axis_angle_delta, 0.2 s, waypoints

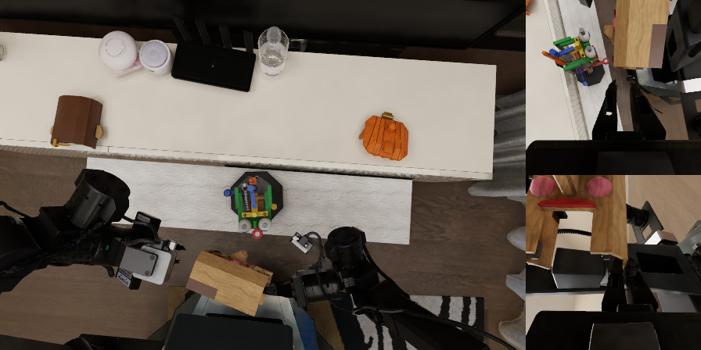R 192 -58 227, -27 96 -10, -15 -14 -98, 4. L 268 103 321, -19 -64 -75, -98 21 7, 17. Camera 384 -34 870, 5 1 -100, 8 -100 -1

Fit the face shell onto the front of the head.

right position: -0.1 0.0 0.0; rotation: -0.22 0.53 0.82 0.1; gripper: 0.0
left position: 0.2 -1.0 -2.0; rotation: 0.51 0.25 -0.82 3.1; gripper: 1.6
